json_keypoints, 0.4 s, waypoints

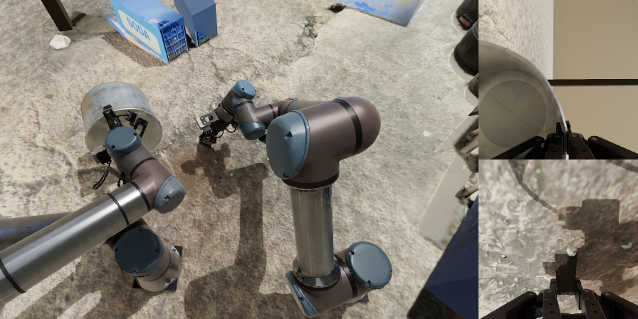R 485 207 50, -9 55 -83, -99 -11 3, 26. L 400 464 305, 83 55 -2, 2 1 100, 4. Camera -154 32 944, 52 2 -85, 5 -100 1
{"right": {"points": [495.8, 142.0, 149.8, 508.4, 209.9, 48.9, 462.2, 205.0, 50.5]}, "left": {"points": [300.1, 398.2, 307.6, 400.4, 464.5, 317.5, 400.0, 464.3, 293.1]}}

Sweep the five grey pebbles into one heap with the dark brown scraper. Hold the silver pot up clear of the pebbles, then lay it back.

{"right": {"points": [495.1, 145.2, 150.2, 494.8, 211.2, 49.5, 474.5, 209.1, 50.3]}, "left": {"points": [300.1, 398.2, 307.3, 400.4, 464.5, 315.2, 400.0, 464.3, 294.9]}}
